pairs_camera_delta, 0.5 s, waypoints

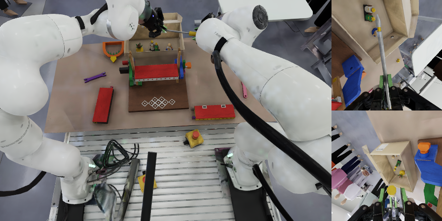R 138 -338 874, -40 -20 89, -22 97 12, 36. L -10 -381 927, 48 2 87, 24 -97 -11, 7. Camera 939, -1 -43 -90

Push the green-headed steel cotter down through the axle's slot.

R: position x=-6 y=-4 z=+12 rotation rx=+0.0 ry=+0.1 rz=+0.3 grip=-36 | L: position x=+0 y=+0 z=+0 rotation rx=+0.0 ry=+0.0 rz=-0.1 grip=-7
